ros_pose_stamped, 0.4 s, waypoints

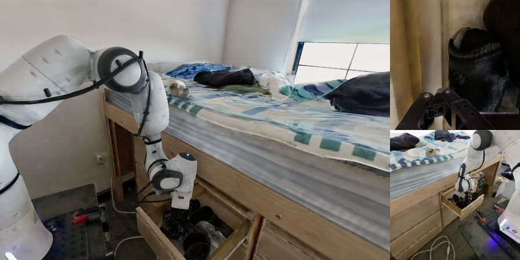R 463 -3 -539, -17 -3 -99, 96 22 -17, 64. Camera 201 -520 176, 50 77 -40, 85 -52 6
pose: {position: {x: 0.4627, y: -0.0027, z: -0.5388}, orientation: {x: -0.622, y: -0.779, z: 0.063, w: 0.056}}
gripper: {position: 0.0640}

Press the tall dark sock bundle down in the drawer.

pose: {position: {x: 0.4648, y: -0.0432, z: -0.4390}, orientation: {x: -0.623, y: -0.782, z: 0.024, w: 0.022}}
gripper: {position: 0.0438}
